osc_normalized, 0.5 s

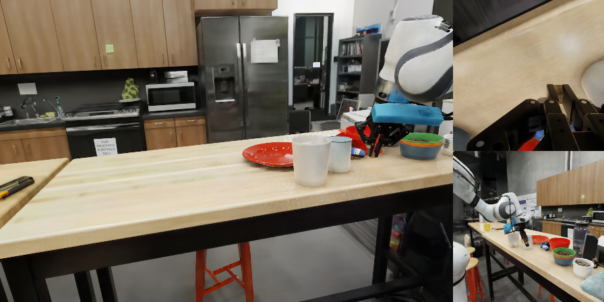R 414 -122 63, 28 -15 -95, 71 69 10, 13. Camera 22 625 307, 80 -53 -28, -57 -82 -6

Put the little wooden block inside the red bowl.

[0.405, -0.576, 0.313, 0.196, 0.169, -0.519, 1.00]
